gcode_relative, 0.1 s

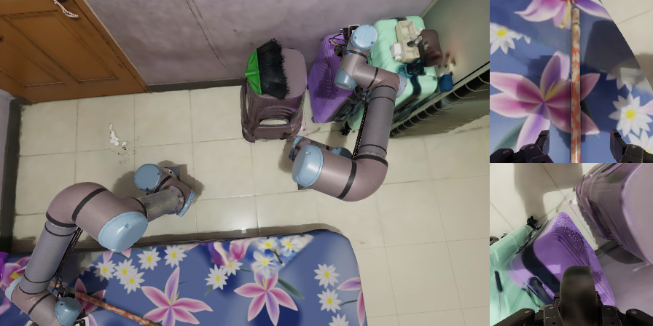R 424 -473 776, 31 -21 -93, 57 82 0, 36. L -507 712 667, 9 18 -98, 91 -42 0, 70. Camera -199 17 1824, 20 -2 -98, -8 -100 0

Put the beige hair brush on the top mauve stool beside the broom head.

T1 G91 G1 X9.4 Y21.8 Z-11.5 A0.0 B-0.1 C4.7 S0.0
T2 G91 G1 X0.3 Y0.1 Z-0.4 A0.0 B0.0 C0.0 S69.7
